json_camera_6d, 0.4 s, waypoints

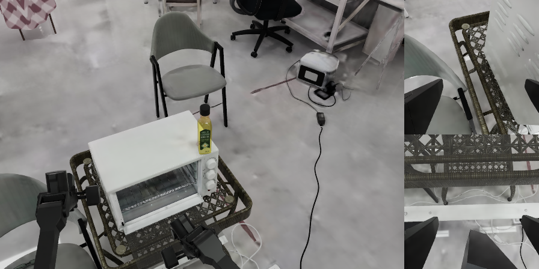R -51 386 1146, -22 34 92, 89 -31 32, 86. L -431 203 1157, -12 -4 99, 99 -11 11, 86. Camera 1215, 0 -72 -69
{"right": {"position": [-0.051, 0.386, 1.146], "rotation": [-0.391, -0.890, 0.234, 0.895, -0.308, 0.324], "gripper": 0.086}, "left": {"position": [-0.431, 0.203, 1.157], "rotation": [-0.104, -0.993, -0.049, 0.988, -0.109, 0.111], "gripper": 0.086}}

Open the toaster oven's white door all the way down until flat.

{"done": true}
